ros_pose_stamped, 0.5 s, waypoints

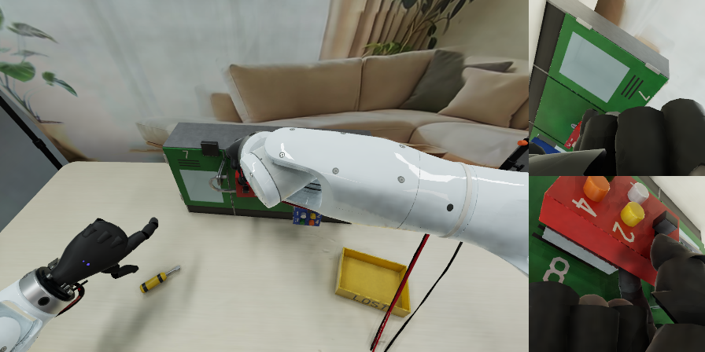R 549 40 232, 5 36 -93, -100 3 -4, 21, tips -4 -136 189, -3 -165 188, -20 -127 109, -5 -129 101, 11 -124 92. L 436 286 166, 68 -19 -71, 60 -41 69, 94, tips -63 75 188, -55 183 194, -34 122 110, -15 126 104, -3 128 97. Camera 161 -12 613, 71 1 -70, 0 -100 -1
right_pose: {position: {x: 0.5488, y: 0.0395, z: 0.2324}, orientation: {x: -0.687, y: 0.703, z: 0.113, w: 0.146}}
right_gripper: {position: 0.0213}
right_thumb: {thumb_x: -0.0038, thumb_y: -0.1362, thumb_z: 0.1894}
right_index: {index_x: -0.0029, index_y: -0.1646, index_z: 0.1877}
right_middle: {middle_x: -0.0198, middle_y: -0.1269, middle_z: 0.1092}
right_ring: {ring_x: -0.0049, ring_y: -0.1289, ring_z: 0.1010}
right_little: {little_x: 0.0110, little_y: -0.1243, little_z: 0.0923}
left_pose: {position: {x: 0.4357, y: 0.2860, z: 0.1657}, orientation: {x: 0.797, y: 0.469, z: 0.262, w: 0.276}}
left_gripper: {position: 0.0935}
left_thumb: {thumb_x: -0.0627, thumb_y: 0.0752, thumb_z: 0.1879}
left_index: {index_x: -0.0551, index_y: 0.1833, index_z: 0.1943}
left_middle: {middle_x: -0.0335, middle_y: 0.1223, middle_z: 0.1099}
left_ring: {ring_x: -0.0148, ring_y: 0.1260, ring_z: 0.1045}
left_little: {little_x: -0.0028, little_y: 0.1281, little_z: 0.0971}

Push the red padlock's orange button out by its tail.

right_pose: {position: {x: 0.5393, y: 0.0345, z: 0.2079}, orientation: {x: -0.613, y: 0.708, z: 0.222, w: 0.270}}
right_gripper: {position: 0.0000}
right_thumb: {thumb_x: -0.0044, thumb_y: -0.1368, thumb_z: 0.1894}
right_index: {index_x: -0.0030, index_y: -0.1648, index_z: 0.1878}
left_pose: {position: {x: 0.4357, y: 0.2861, z: 0.1658}, orientation: {x: 0.797, y: 0.470, z: 0.262, w: 0.276}}
left_gripper: {position: 0.0946}
left_thumb: {thumb_x: -0.0627, thumb_y: 0.0752, thumb_z: 0.1880}
left_index: {index_x: -0.0550, index_y: 0.1832, index_z: 0.1943}
